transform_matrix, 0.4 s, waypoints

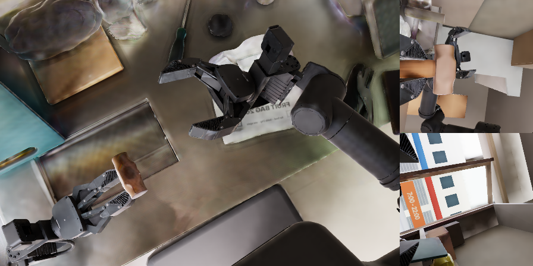R 369 -10 310, 10 89 45, 96 3 -26, 108. L 294 109 199, 7 -95 29, -99 -3 15, 28. Camera 202 11 944, 15 -8 -99, -46 -89 0
right matrix: 0.248 0.964 0.097 0.369 -0.458 0.028 0.888 -0.010 0.854 -0.265 0.449 0.310; gripper: 0.108
left matrix: 0.132 -0.989 0.070 0.294 0.296 -0.028 -0.955 0.109 0.946 0.147 0.289 0.199; gripper: 0.028

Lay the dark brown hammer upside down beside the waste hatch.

right matrix: 0.243 0.965 0.101 0.369 -0.458 0.022 0.888 -0.011 0.855 -0.263 0.448 0.309
left matrix: 0.103 -0.994 0.049 0.268 0.200 -0.028 -0.979 0.144 0.974 0.110 0.196 0.169; gripper: 0.000
